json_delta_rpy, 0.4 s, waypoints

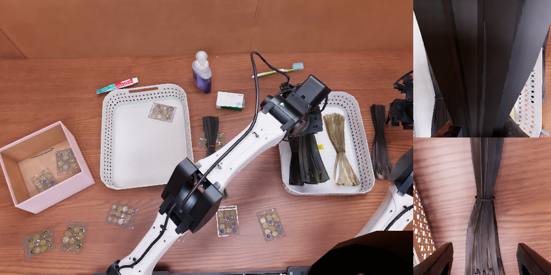R 402 -505 106, 7 -2 -100, -16 -99 1, 49. L 381 -224 159, 29 -52 -80, -11 -85 51, 21. Camera 6 58 896, 42 -1 -91, -3 -100 0

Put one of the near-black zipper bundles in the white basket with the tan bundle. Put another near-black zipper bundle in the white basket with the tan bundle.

{"right": {"position": {"x": 4.9, "y": -2.1, "z": -7.6}, "rotation": {"roll": 0.3, "pitch": -1.1, "yaw": 0.3}, "grip": 0.55}, "left": {"position": {"x": 4.4, "y": -15.5, "z": -21.8}, "rotation": {"roll": 0.2, "pitch": 0.0, "yaw": 2.8}, "grip": 0.00}}
